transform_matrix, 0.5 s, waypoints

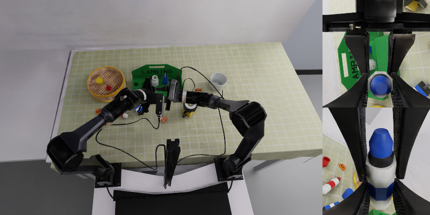R 305 56 226, 25 96 -9, 76 -14 64, 24. L 283 58 253, 56 -39 -73, -75 14 -65, 24. Camera -196 48 991, 48 -2 -88, -5 -100 0
right matrix: -0.600 0.759 0.252 0.305 0.227 -0.140 0.964 0.056 0.767 0.635 -0.088 0.226; gripper: 0.024
left matrix: -0.358 -0.750 0.556 0.283 -0.909 0.144 -0.391 0.058 0.214 -0.645 -0.734 0.253; gripper: 0.024

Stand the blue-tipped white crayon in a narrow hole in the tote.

right matrix: -0.601 0.759 0.251 0.302 0.229 -0.138 0.964 0.038 0.766 0.636 -0.091 0.227; gripper: 0.035
left matrix: -0.368 -0.751 0.549 0.283 -0.904 0.150 -0.400 0.058 0.218 -0.643 -0.734 0.253; gripper: 0.000
